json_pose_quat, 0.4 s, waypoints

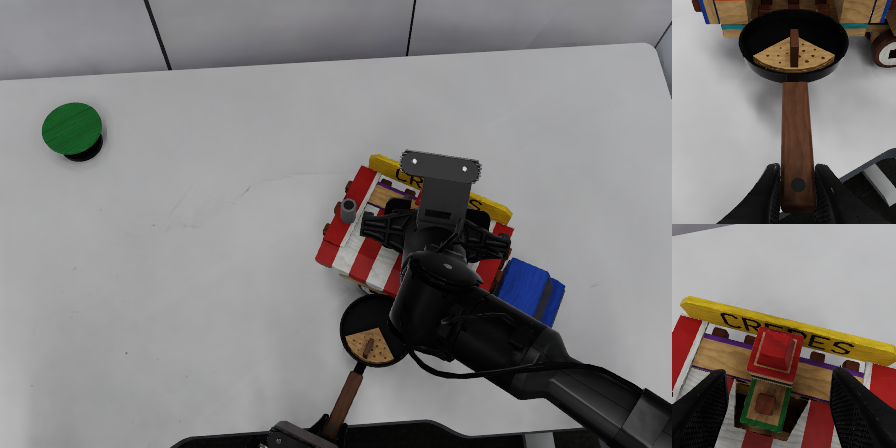R 336 -138 250, 68 -17 -71, -24 -97 1, 53. L 133 -15 104, 72 -39 -57, -48 -88 0, 17. Camera 24 -13 940, 40 -2 -92, -6 -100 0
{"right": {"position": [0.336, -0.138, 0.250], "rotation": [0.049, 0.918, -0.112, 0.377], "gripper": 0.053}, "left": {"position": [0.133, -0.015, 0.104], "rotation": [0.114, 0.860, -0.217, 0.448], "gripper": 0.017}}

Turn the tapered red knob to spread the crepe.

{"right": {"position": [0.359, -0.141, 0.228], "rotation": [0.043, 0.919, -0.110, 0.376]}, "left": {"position": [0.169, -0.035, 0.105], "rotation": [0.116, 0.859, -0.219, 0.448], "gripper": 0.000}}
